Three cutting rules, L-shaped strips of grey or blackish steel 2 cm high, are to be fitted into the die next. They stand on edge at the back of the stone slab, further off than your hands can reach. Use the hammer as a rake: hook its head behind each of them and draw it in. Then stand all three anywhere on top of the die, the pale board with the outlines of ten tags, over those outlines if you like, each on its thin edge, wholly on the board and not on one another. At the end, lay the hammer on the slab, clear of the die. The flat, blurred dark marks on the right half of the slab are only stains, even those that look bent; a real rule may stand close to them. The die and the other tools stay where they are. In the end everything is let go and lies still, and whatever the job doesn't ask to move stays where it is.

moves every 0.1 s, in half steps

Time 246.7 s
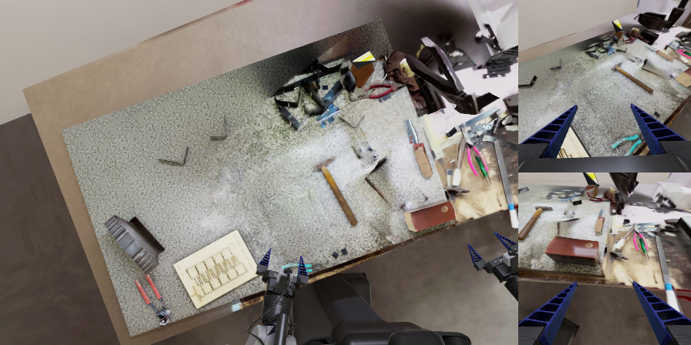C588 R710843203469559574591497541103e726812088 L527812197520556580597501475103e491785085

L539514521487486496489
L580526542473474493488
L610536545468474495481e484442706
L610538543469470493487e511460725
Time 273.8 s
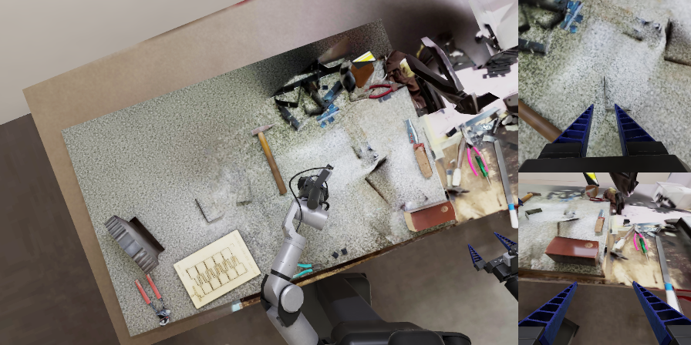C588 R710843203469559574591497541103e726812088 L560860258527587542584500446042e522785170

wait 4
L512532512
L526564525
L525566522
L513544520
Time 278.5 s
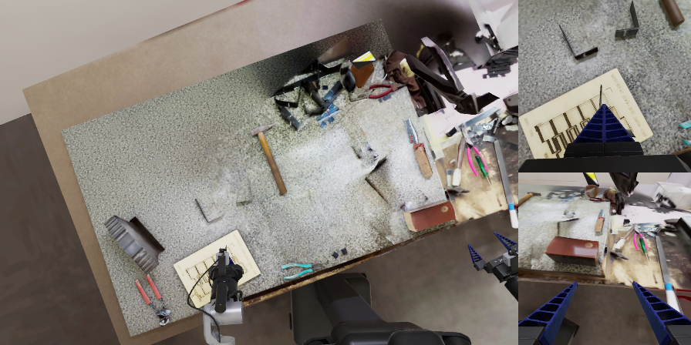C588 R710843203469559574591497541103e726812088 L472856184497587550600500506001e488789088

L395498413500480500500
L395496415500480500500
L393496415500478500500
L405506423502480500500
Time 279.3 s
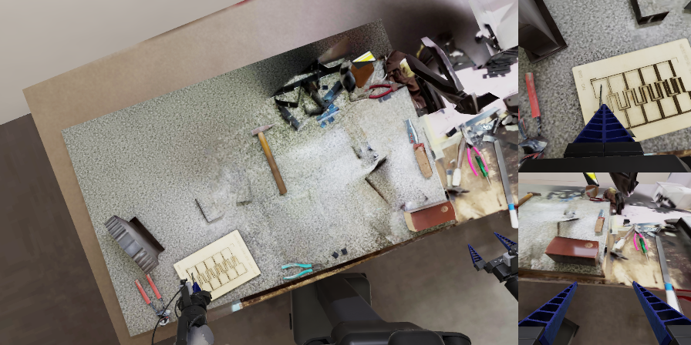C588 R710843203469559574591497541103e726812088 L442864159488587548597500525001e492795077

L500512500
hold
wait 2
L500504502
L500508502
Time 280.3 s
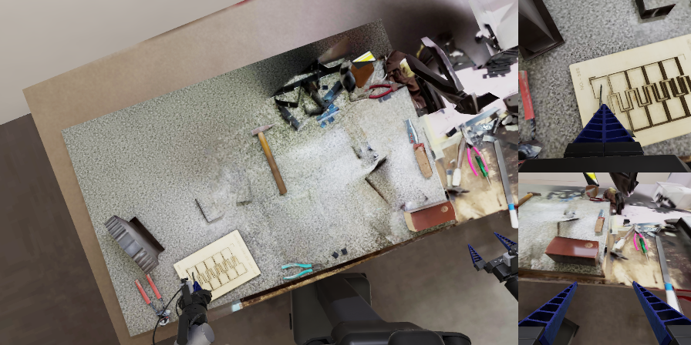C588 R710843203469559574591497541103e726812088 L442867159487587548597500525001e492796077

L500504500
hold
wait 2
L500500502500500500524
L500500502500500500524
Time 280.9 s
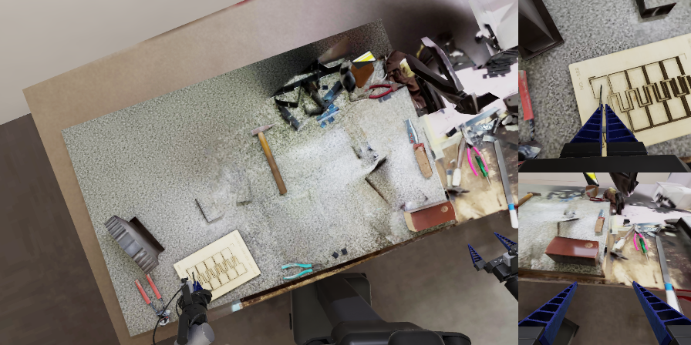C588 R710843203469559574591497541103e726812088 L442867159487587548597500525015e492796077

L500500500500500500516
hold
hold
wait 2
L500462498500500500505
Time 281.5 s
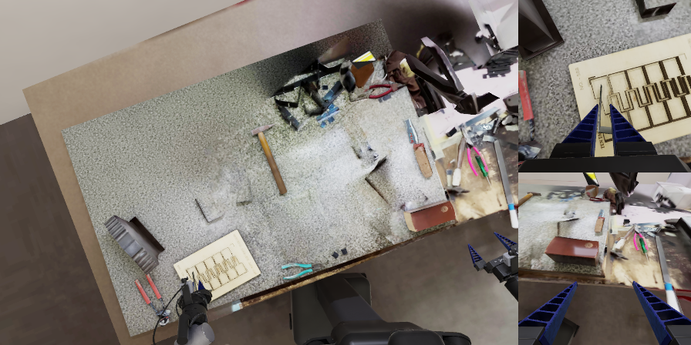C588 R710843203469559574591497541103e726812088 L443866159488587548597500525024e492795077

L503426496500500500505
L521432532500500500506
L540460562498502500500
L562484592496508499500
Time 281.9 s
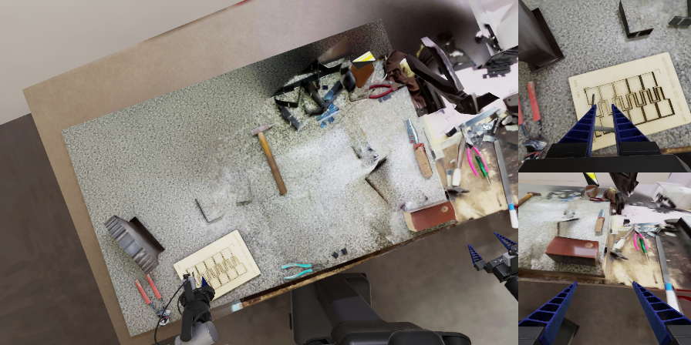C588 R710843203469559574591497541103e726812088 L448856167488587547597499525031e491790082

L568496603496506499500
L575502610494508501500
L573502608494508501500
L573502608496506499500
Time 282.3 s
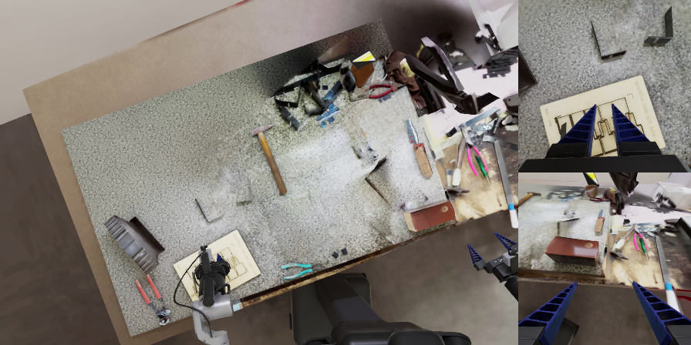C588 R710843203469559574591497541103e726812088 L463856190490589545598500521031e487785099

L571502607496506499500
L569502607494506499506
L567500609494506499506
L565500608496504499505
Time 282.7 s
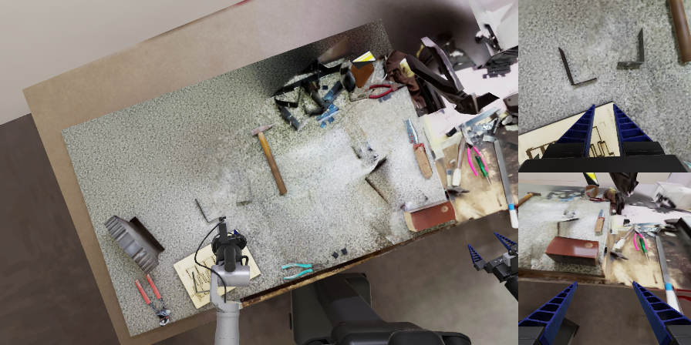C588 R710843203469559574591497541103e726812088 L478856213493591542599500517037e488780122

L565500608496504499500
L567502607496504499500
L563502606496502499500
L552512590496502499500
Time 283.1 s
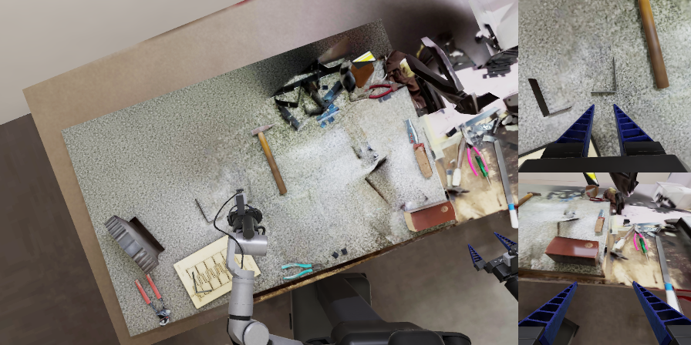C588 R710843203469559574591497541103e726812088 L492857234495592539599499514038e497779144

L541522572
L516518535
L504504511
L496498501
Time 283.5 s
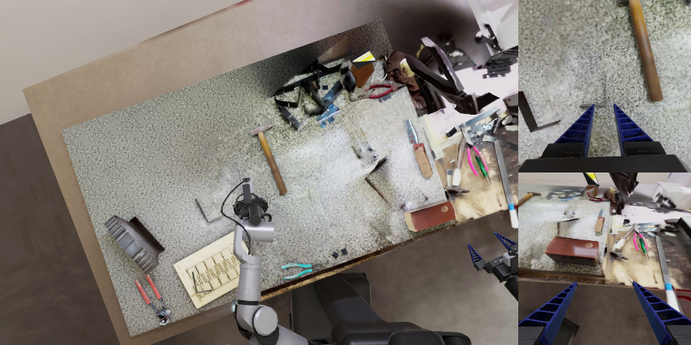C588 R710843203469559574591497541103e726812088 L496859241495592538599500514038e502780153

hold
hold
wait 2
L498522510
L496546522498502500500
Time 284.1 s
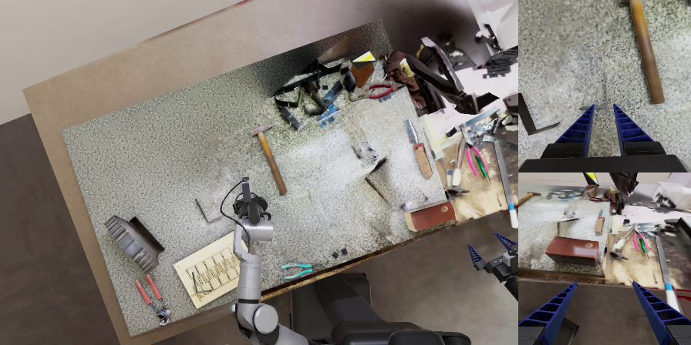C588 R710843203469559574591497541103e726812088 L496862243495592538599500513038e503782154

L496552522
L494542521
L495534517
L498530514
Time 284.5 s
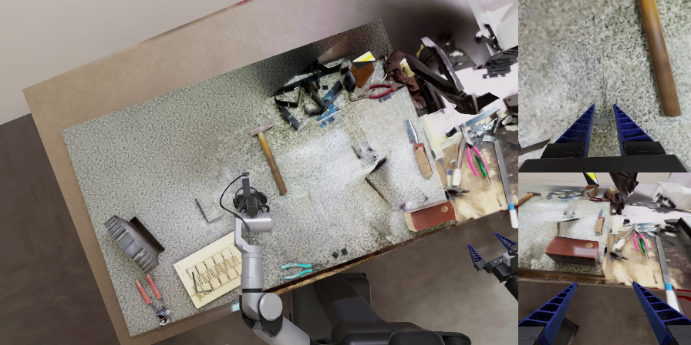C588 R710843203469559574591497541103e726812088 L495871246495593538599500513038e506787160

L499516508500498500462
L500504502500500500462
L500498502502500500476
L502498500
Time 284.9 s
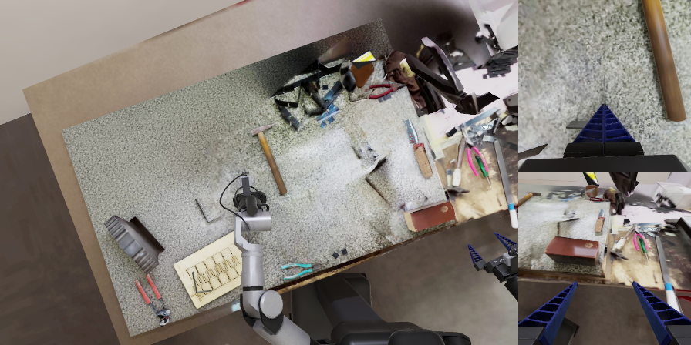C588 R710843203469559574591497541103e726812088 L495872247495592538599500513002e506789160

L502500500
hold
hold
L500492500
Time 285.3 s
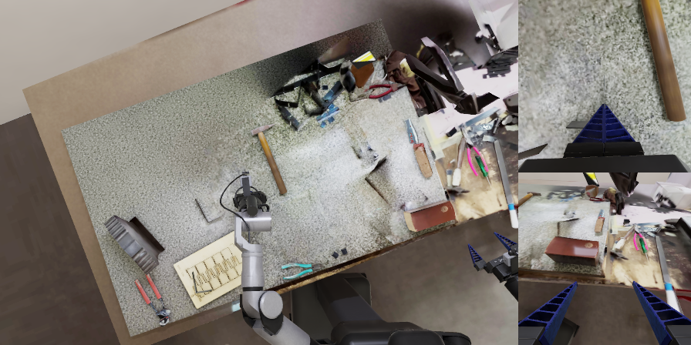C588 R710843203469559574591497541103e726812088 L495872247495592538599500513002e506788160

L500482500
L500454500
L498432500
L499452504
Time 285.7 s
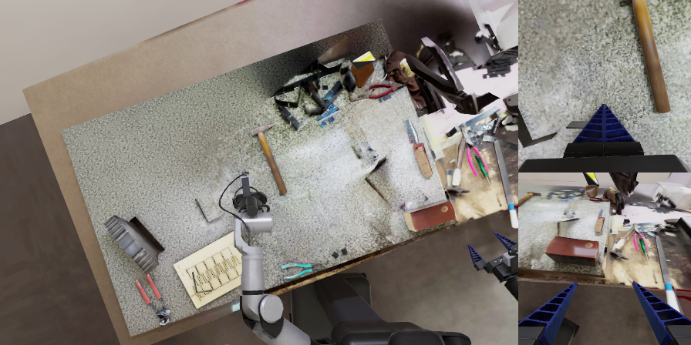C588 R710843203469559574591497541103e726812088 L495863247495592538599500513002e506785159

L501484504
hold
hold
L482488461500496500499
L464474423500492500499
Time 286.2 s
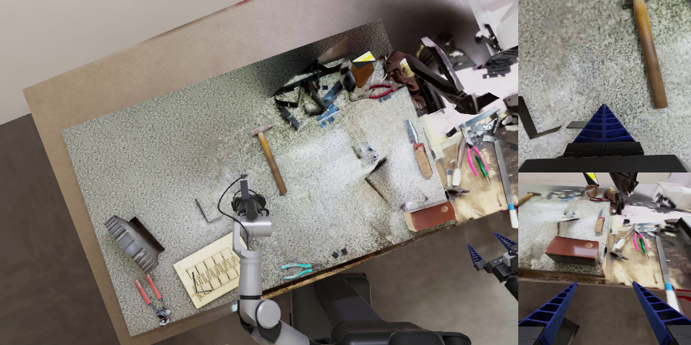C588 R710843203469559574591497541103e726812088 L492860242494592538599500516002e503782154

L454476401500492500499
L463486396498494500499
L459496392498492500499
L458498389500492498499
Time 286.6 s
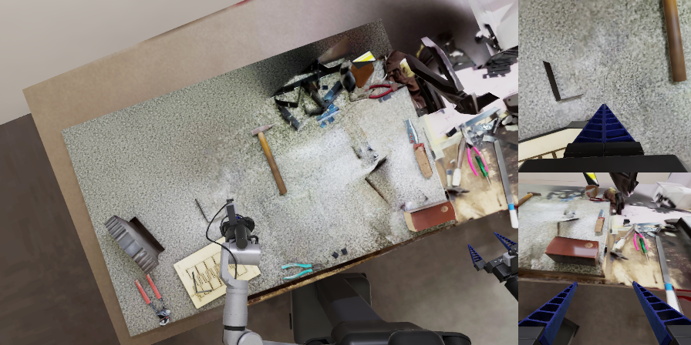C588 R710843203469559574591497541103e726812088 L482857220491592537597500522002e492779133

L456502385500492498499
L456502387500490500499
L458502387500490500499
L456498389500492498499
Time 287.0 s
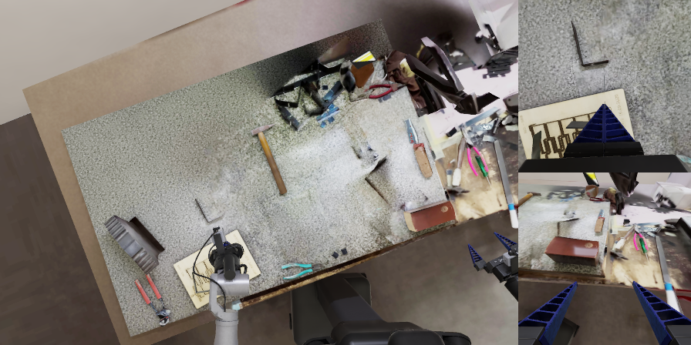C588 R710843203469559574591497541103e726812088 L472858196489593536596500530002e486783109

L453498391500492498499
L453498393502490500499
L463510409500492500499
L470520428500492500499
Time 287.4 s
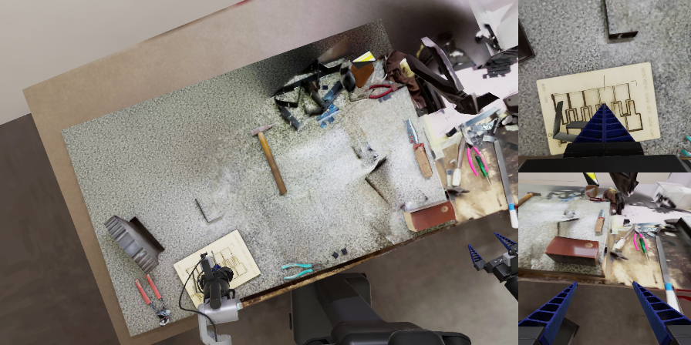C588 R710843203469559574591497541103e726812088 L463859176487592536593500536002e488788091

L484536461
L496550485
L502540498
L502526498
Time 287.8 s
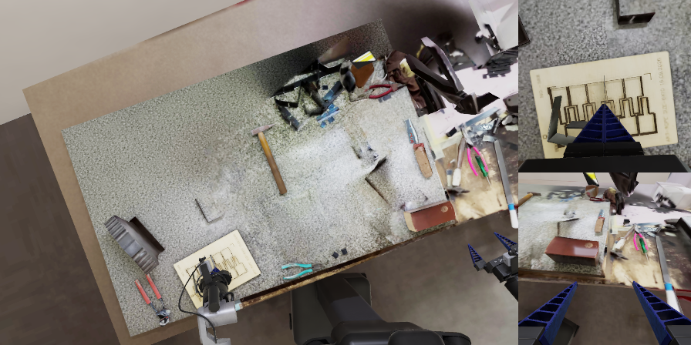C588 R710843203469559574591497541103e726812088 L461866172486592536593500537002e488789088

L502512500
L502506498
hold
hold
L500500500500500500523
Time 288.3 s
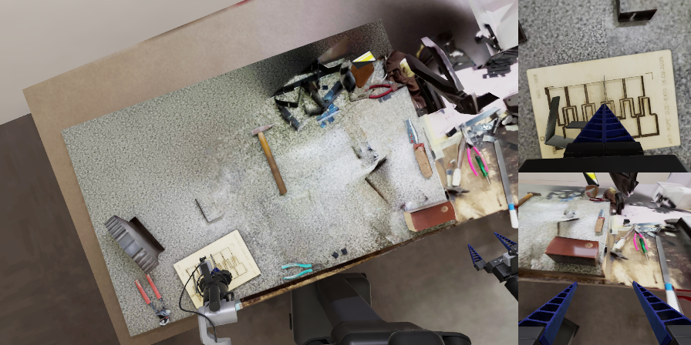C588 R710843203469559574591497541103e726812088 L461867172486592536593500537005e488789088

L500500500500500500523
L500500500500500500516
hold
hold
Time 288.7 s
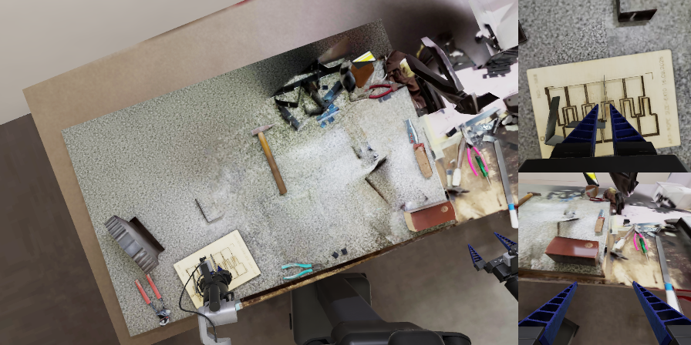C588 R710843203469559574591497541103e726812088 L461868172486592536593500537023e488789088

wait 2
L500466498500500500505
L503432496500500500505
L493432527504500503506
L485452552504498503500
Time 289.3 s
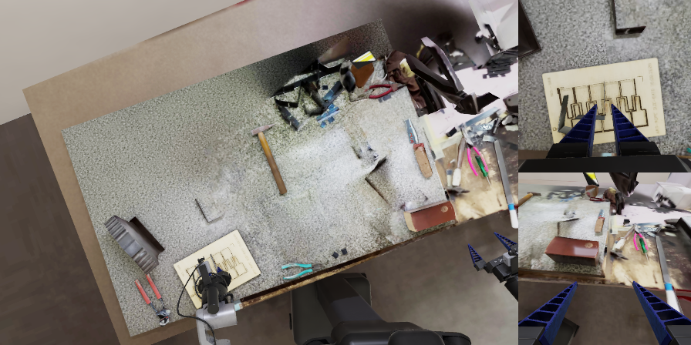C588 R710843203469559574591497541103e726812088 L461858175486592535593500537030e488787091

L481478586506496501505
L474494607506494501500
L471502611504494503500
L469502610506492503500
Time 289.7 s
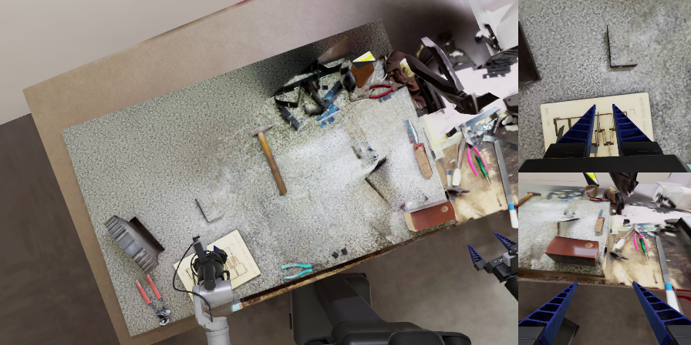C588 R710843203469559574591497541103e726812088 L457856197484591539592499540034e486783110

L469502610506492503505
L468502608505492505505
L469514586503494505500
L475526563502494502500
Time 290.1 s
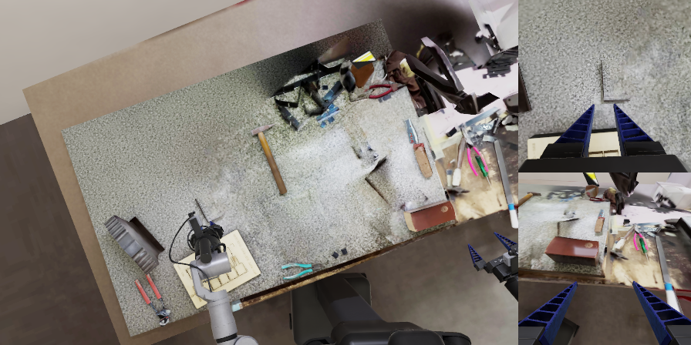C588 R710843203469559574591497541103e726812088 L453858217481589541590499543038e490780131

L479520527
L491506507
L494498499
hold
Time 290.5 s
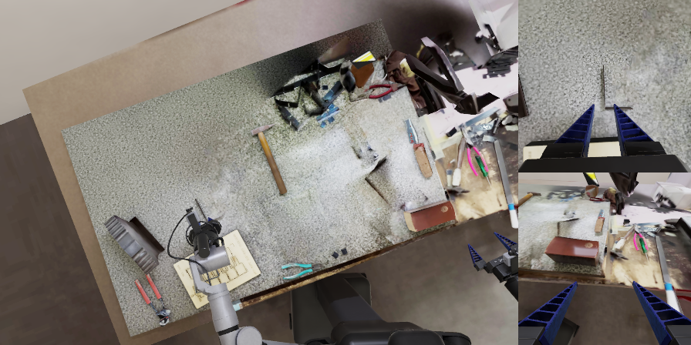C588 R710843203469559574591497541103e726812088 L451860220480589541589500545038e491781135

hold
hold
hold
L493532515
L488566533
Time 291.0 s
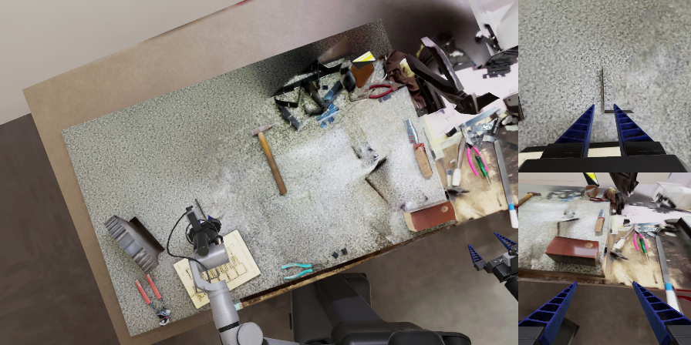C588 R710843203469559574591497541103e726812088 L451864222480589541590499544038e492783138

L484564526
L481546517
L488520510502498502462
L497506504502498500462
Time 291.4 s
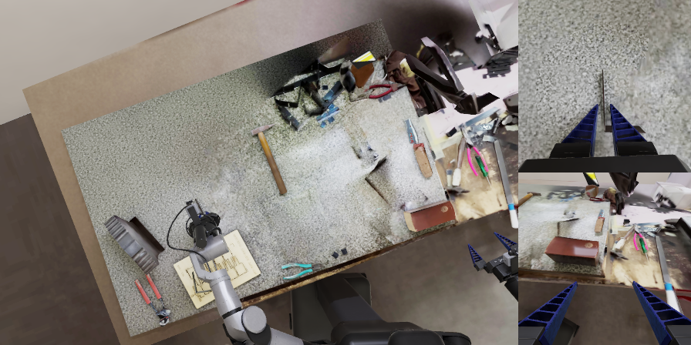C588 R710843203469559574591497541103e726812088 L448872225479589541589500545014e494788145

L500498500502500500476
hold
hold
hold
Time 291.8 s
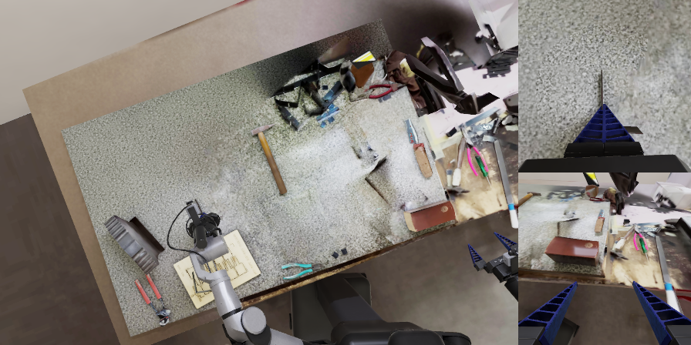C588 R710843203469559574591497541103e726812088 L448872225479589542589500545001e494788145

hold
L498490500
L498480500
L500454500
L500434500
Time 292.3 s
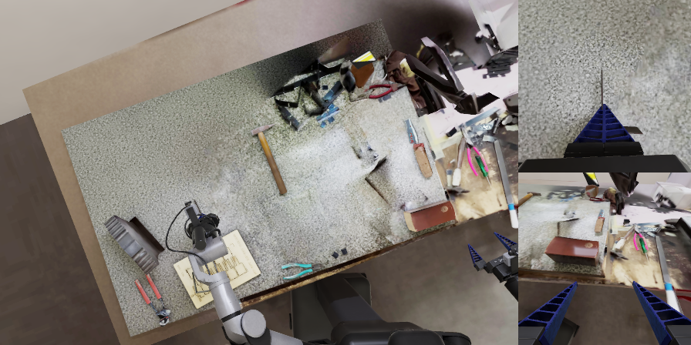C588 R710843203469559574591497541103e726812088 L448866225479589541589500545001e494786144

L501456504
L499486504
L500498500
hold
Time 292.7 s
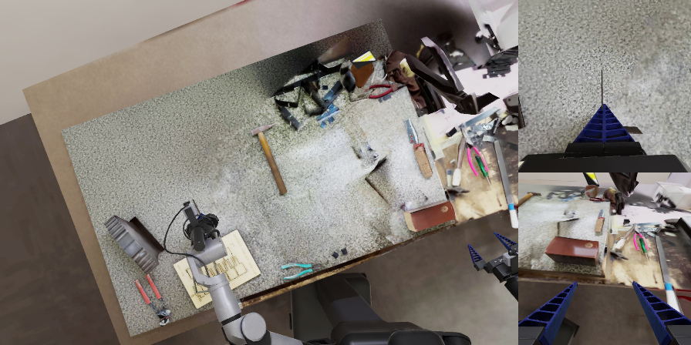C588 R710843203469559574591497541103e726812088 L448862225479588542589500545001e493784141

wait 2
L520488463498504500500
L541476426500506500500
L557480404500508498500
L569488406501512496500
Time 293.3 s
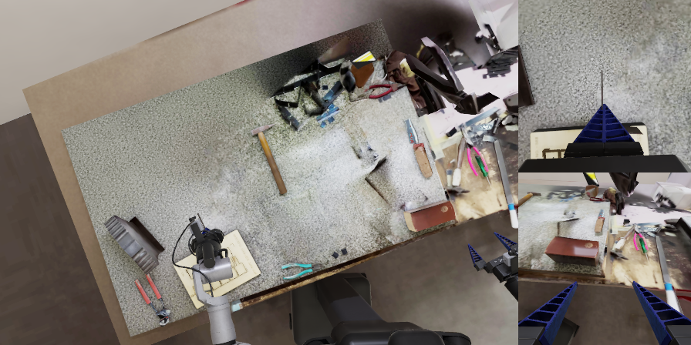C588 R710843203469559574591497541103e726812088 L454858209480589541591501542001e488781122

L567492402501512496500
L568494400500512498500
L568498398502512500500
L566498396502512500500
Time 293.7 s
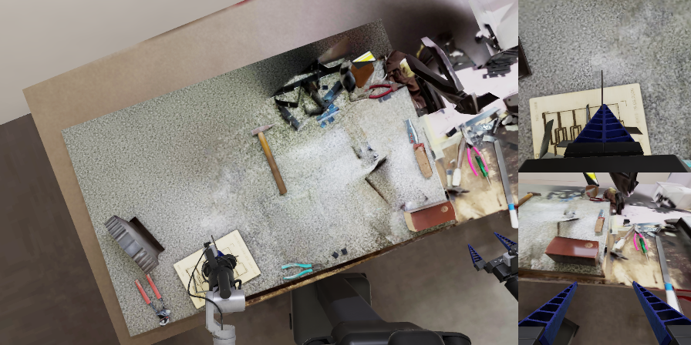C588 R710843203469559574591497541103e726812088 L467857187483589543593500536001e486788096

L553510412500510498500
L542520432500508500500
L522538463
L510550489
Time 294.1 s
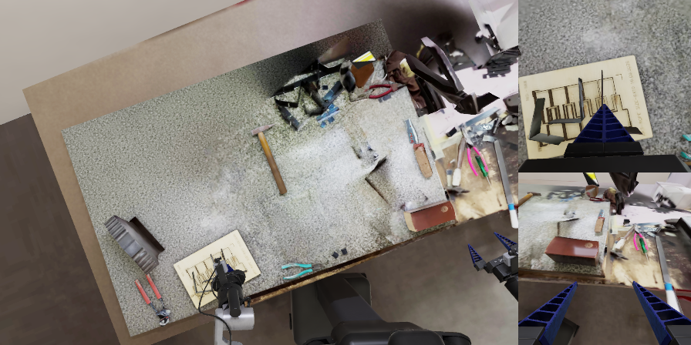C588 R710843203469559574591497541103e726812088 L473863176485588544595500532001e490792083

L503542496
L503526496
L502512498
L502506498
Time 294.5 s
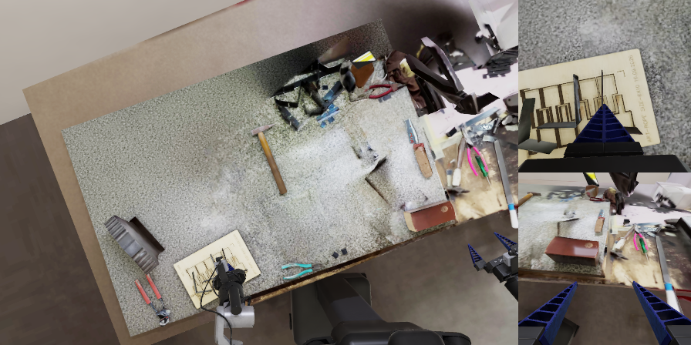C588 R710843203469559574591497541103e726812088 L474867176485589544595500532001e489793083

hold
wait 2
L500500500500500500522
L500500500500500500522
L500500500500500500515
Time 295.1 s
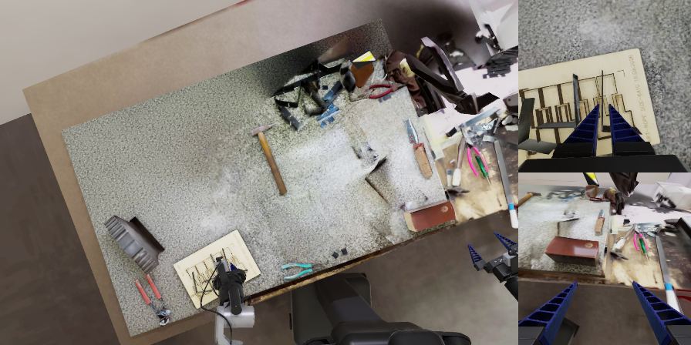C588 R710843203469559574591497541103e726812088 L474867176485589544595500532021e489793083

hold
hold
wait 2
L500472498500500500505
L501446496500500500505
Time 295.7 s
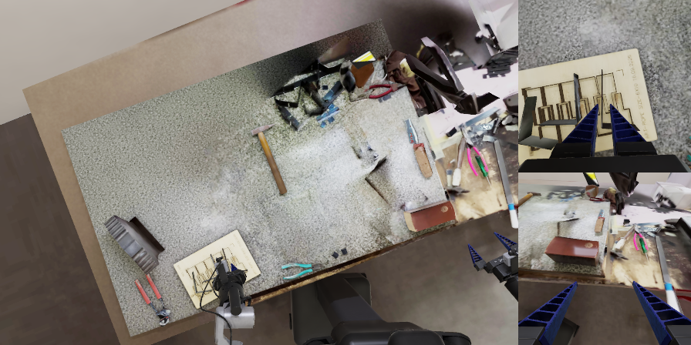C588 R710843203469559574591497541103e726812088 L474864175486589543595500532025e490792083

L500430498502500500508
L501430496502498500506
L499424492502498500517
L502420488502500500515
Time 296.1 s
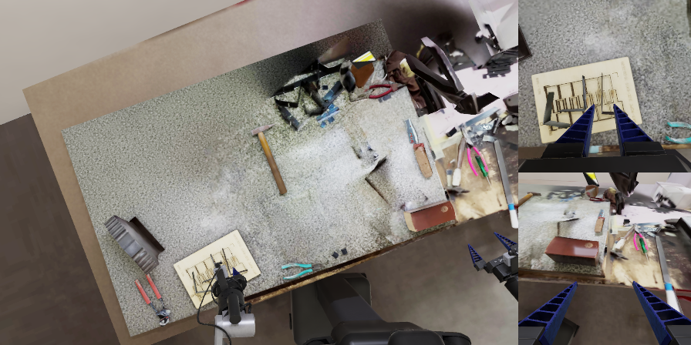C588 R710843203469559574591497541103e726812088 L475850173486589543595500532041e490791081

L502416486502500500523
L503416484502500500516
L499450492502498502508
L498482500
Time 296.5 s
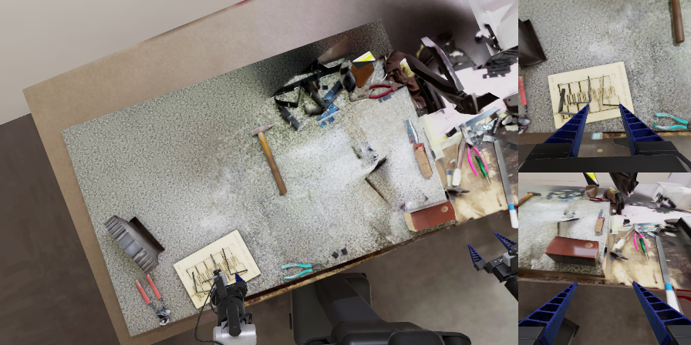C588 R710843203469559574591497541103e726812088 L476838171485589544595500532060e491790081

hold
hold
hold
hold
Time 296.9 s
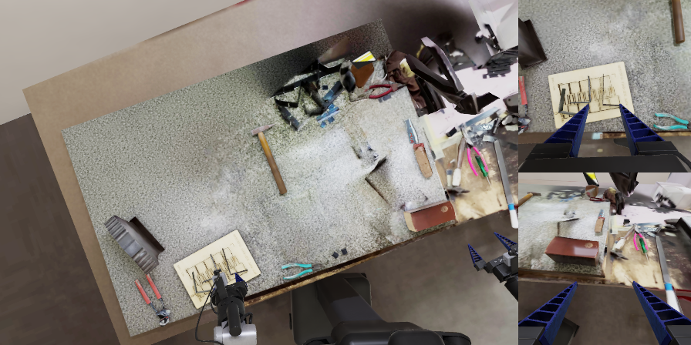C588 R710843203469559574591497541103e726812088 L476838171485589544595500532060e491790081

hold
hold
hold
hold
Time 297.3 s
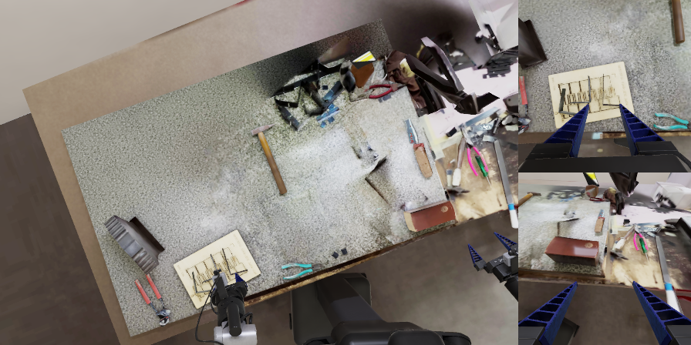C588 R710843203469559574591497541103e726812088 L476837171485589544595500532060e491790081

hold
hold
hold
hold
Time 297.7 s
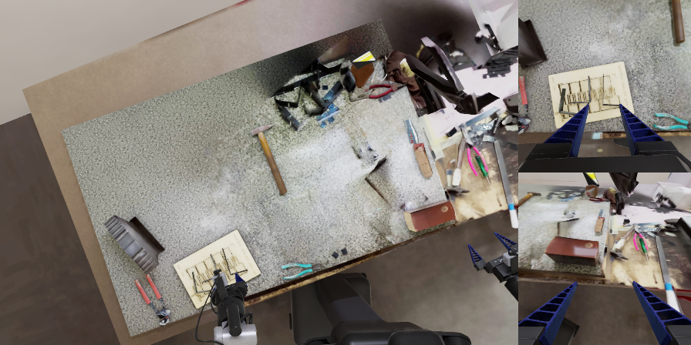C588 R710843203469559574591497541103e726812088 L476837171485589544595500532060e491790081

done
